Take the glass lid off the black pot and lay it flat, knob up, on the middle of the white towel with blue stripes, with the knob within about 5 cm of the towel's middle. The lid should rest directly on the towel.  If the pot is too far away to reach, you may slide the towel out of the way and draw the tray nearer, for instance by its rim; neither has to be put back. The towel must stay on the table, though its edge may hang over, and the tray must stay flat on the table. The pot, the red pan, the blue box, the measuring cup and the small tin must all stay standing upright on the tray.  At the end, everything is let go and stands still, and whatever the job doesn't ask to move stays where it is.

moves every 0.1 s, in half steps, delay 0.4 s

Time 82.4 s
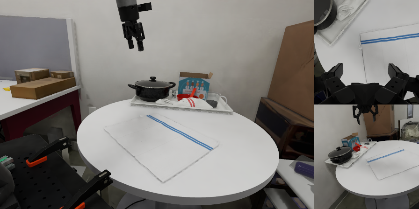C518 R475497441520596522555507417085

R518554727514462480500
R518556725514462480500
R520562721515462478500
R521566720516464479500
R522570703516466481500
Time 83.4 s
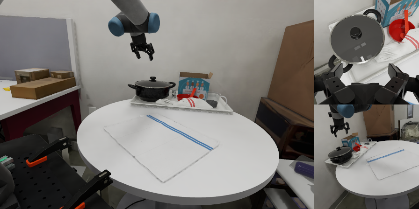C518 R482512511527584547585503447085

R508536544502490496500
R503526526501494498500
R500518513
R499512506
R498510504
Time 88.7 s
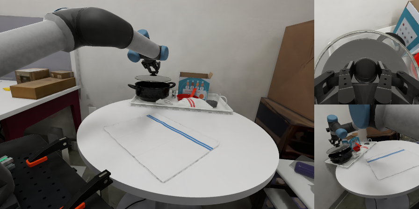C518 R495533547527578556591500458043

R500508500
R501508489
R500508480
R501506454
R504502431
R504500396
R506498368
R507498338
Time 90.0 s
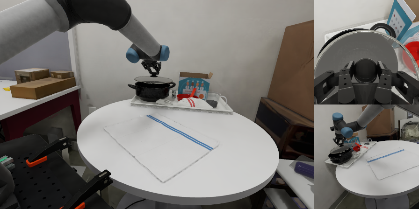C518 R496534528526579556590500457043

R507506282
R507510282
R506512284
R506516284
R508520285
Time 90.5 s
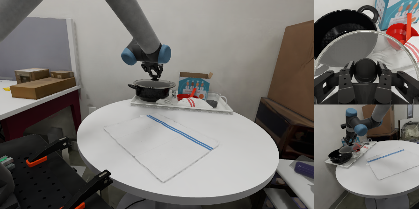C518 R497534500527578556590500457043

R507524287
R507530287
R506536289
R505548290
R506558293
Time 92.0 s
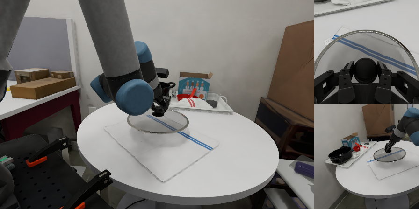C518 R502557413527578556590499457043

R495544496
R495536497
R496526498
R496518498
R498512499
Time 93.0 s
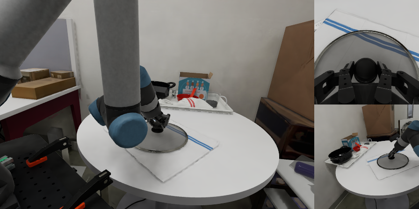C518 R502570410527578556590499457043

R496508498499500502540
R496506498498500504540
R496506498498500504540
R496506498498500504540
R496500498499500502538
R498490499499500502523
R497470496500500500508
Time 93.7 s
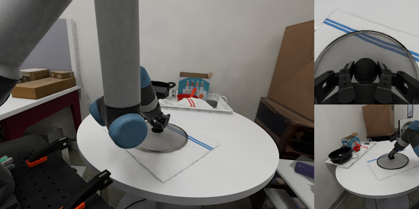C518 R502570410527578557591500457047

R496452494
R492426485
R489406477
R484392468
R478386461
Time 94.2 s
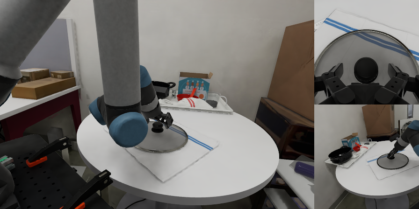C518 R502569410526578556590500457085

R478394461
R478404461
R482426467
R484444473
R489464482
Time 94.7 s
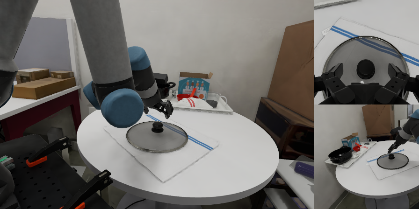C518 R500556406526578556590500457085

R492480489
R494488495
R496494498
R496498498
hold
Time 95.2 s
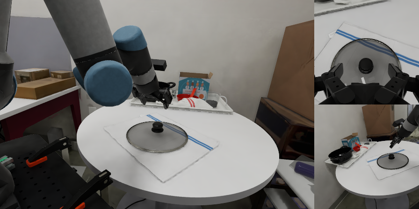C518 R498546402526578556590500457085

hold
hold
hold
hold
hold
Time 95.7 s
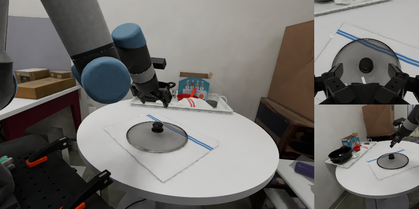C518 R498545401526578556591500457085

hold
hold
hold
hold
hold
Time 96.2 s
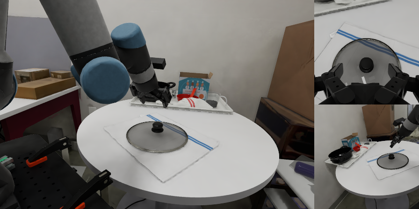C518 R497545401526578556591500457085

hold
hold
hold
hold
hold
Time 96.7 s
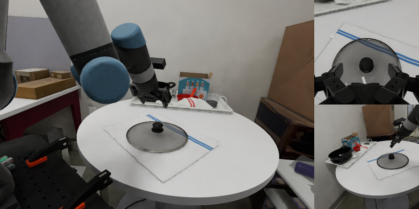C518 R497545401526578556591500457085

done
